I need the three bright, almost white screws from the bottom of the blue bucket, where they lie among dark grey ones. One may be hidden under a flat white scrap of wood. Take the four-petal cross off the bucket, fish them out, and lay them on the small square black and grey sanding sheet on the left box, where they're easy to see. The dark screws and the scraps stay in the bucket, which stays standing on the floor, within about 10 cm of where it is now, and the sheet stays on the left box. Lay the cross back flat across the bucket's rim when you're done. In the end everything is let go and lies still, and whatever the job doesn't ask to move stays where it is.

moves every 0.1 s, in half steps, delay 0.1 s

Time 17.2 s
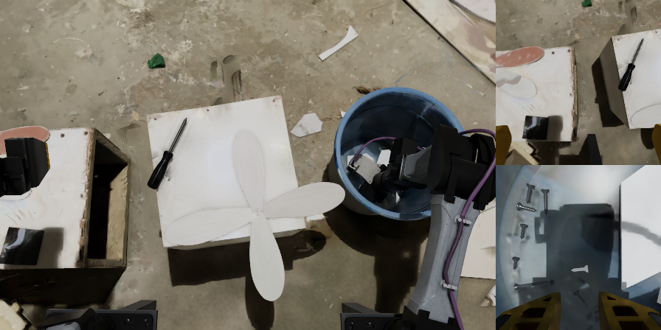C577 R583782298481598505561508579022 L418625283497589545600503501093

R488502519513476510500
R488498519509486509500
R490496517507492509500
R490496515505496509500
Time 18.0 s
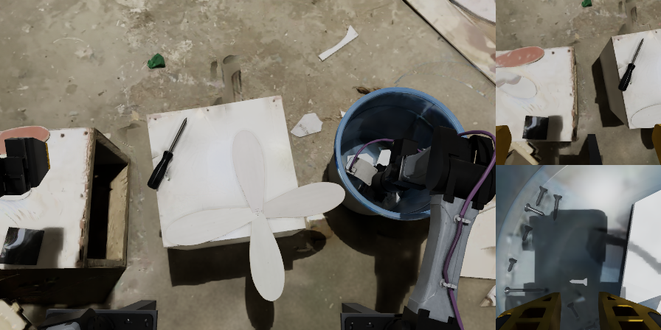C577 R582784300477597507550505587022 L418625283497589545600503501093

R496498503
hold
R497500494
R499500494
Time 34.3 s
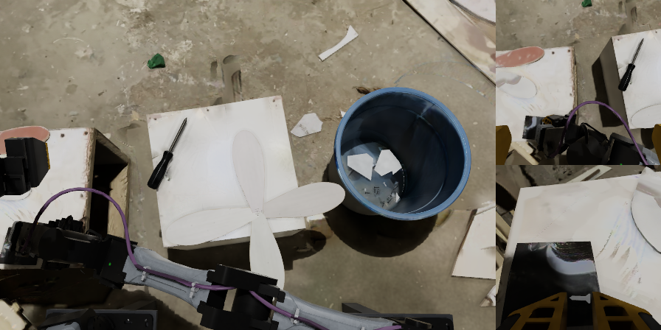C577 R386711258410541514516503599013 L418625283497589545600503501093

hold
hold
hold
hold
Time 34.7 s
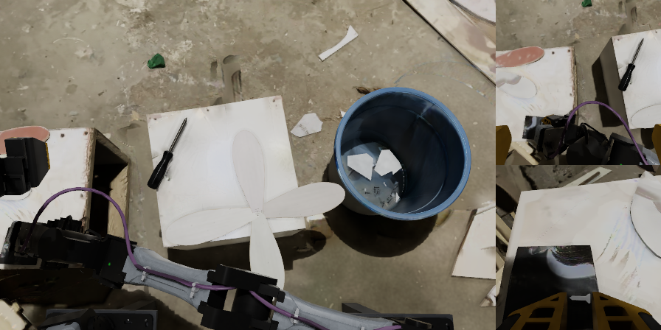C577 R386711258410541514516502599013 L418625283497589545600503501093

hold
hold
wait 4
R500502498500500498514
R502502498500500498510
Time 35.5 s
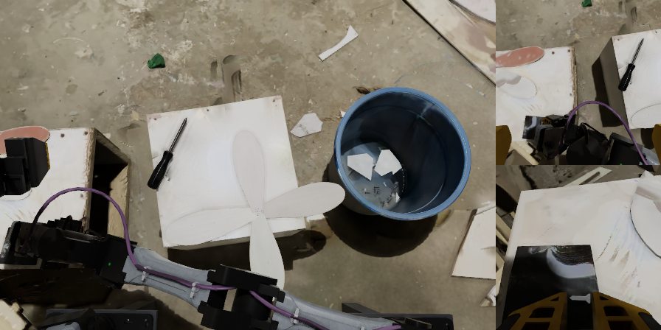C577 R386711258410540514516502599015 L418625283497589545600503501093

R502502498498500498505
R502506500
R502506500
R502504498
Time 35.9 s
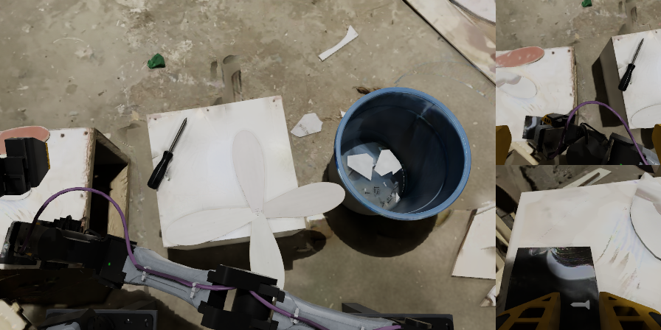C577 R386710258410540514516502599023 L418625283497589545600503501093

R502506498
R502506500
R502506500
R502504500
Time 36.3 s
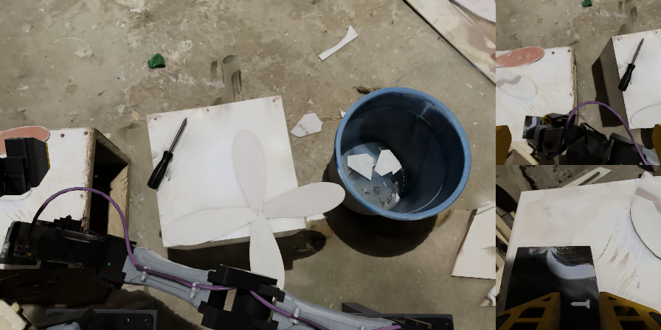C577 R386711258410541514516502599023 L418625283497589545600503501093

hold
R514478498499500494500
R527456495497500488500
R565412498492504481500
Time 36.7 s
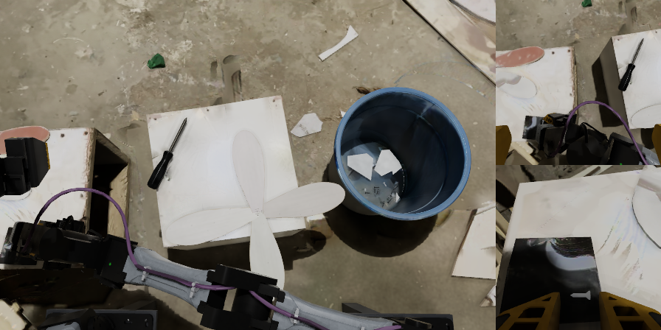C577 R387712258411543514516502599023 L418625283497589545600503501093

R595378501487508476500
R630372522479518475500
R652374546475530477500
R673406567469542476500
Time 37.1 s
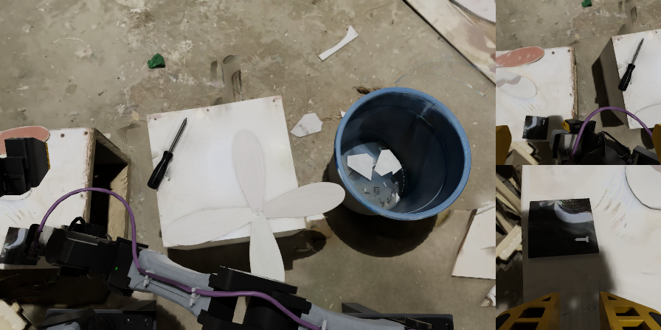C577 R405705255421561512520506598023 L418625283497589545600503501093

R689444573465548472500
R696468566463554471500
R698478558463556471500
R699472554465560476500
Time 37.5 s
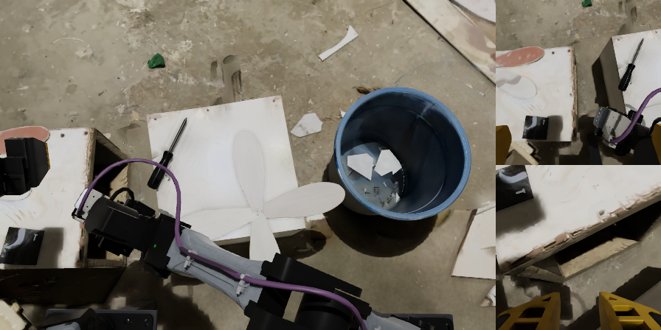C577 R433699266436575517543517589023 L418625283497589545600503501093

R699466554466562478500
R701464556468568480500
R701470554470570480500
R706476549470574482500
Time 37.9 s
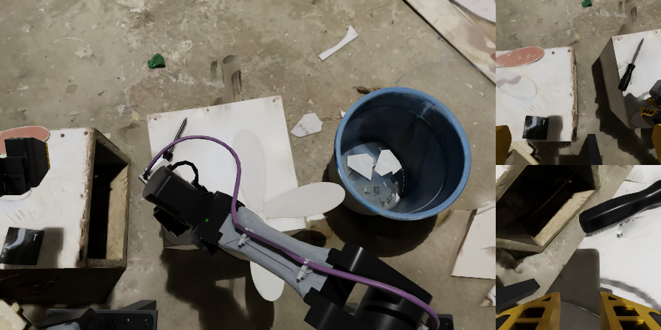C577 R463696276452585520570523567023 L418625283497589545600503501093

R708482545470576482500
R711484542470582484500
R709484539472584484500
R710486533471588486500
